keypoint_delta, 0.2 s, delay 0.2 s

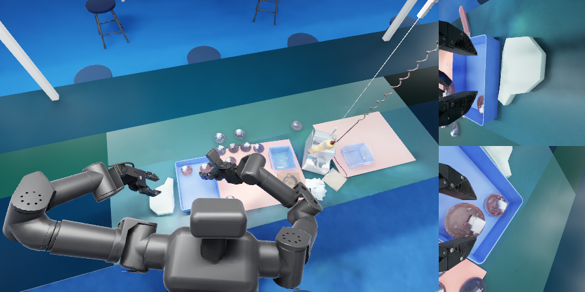R -45 1165 537, -55 73 40, 62 3 78, 63. L -263 1108 418, 48 86 13, -27 0 96, 61. Camera 1272, 2 87 50, 100 -2 0

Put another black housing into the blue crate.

R419507467507504494480498487 L500500500501500495499500504
